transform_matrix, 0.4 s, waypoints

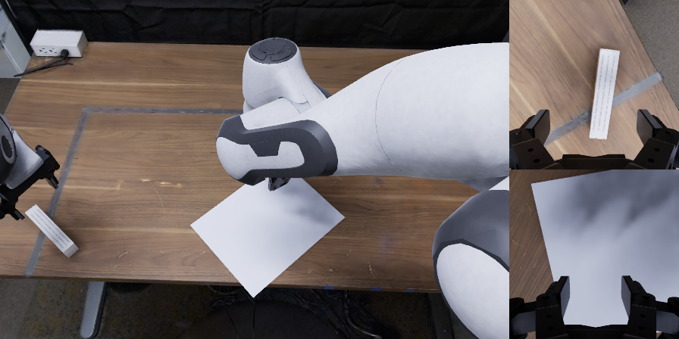R 484 10 137, -1 0 -100, -83 -55 1, 45. L 410 459 153, 0 1 -100, -84 55 1, 75. Camera 19 25 873, 54 1 -84, 2 -100 0
right matrix: 0.554 -0.833 -0.009 0.484 -0.833 -0.554 0.003 0.010 -0.007 0.005 -1.000 0.137; gripper: 0.045
left matrix: -0.546 -0.838 -0.001 0.410 -0.838 0.546 0.013 0.459 -0.011 0.008 -1.000 0.153; gripper: 0.075

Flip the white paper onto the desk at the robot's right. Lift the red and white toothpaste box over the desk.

right matrix: 0.662 -0.750 -0.007 0.527 -0.750 -0.662 -0.002 0.075 -0.003 0.007 -1.000 0.098; gripper: 0.040
left matrix: -0.651 -0.759 -0.001 0.433 -0.759 0.651 0.008 0.511 -0.005 0.006 -1.000 0.115; gripper: 0.070
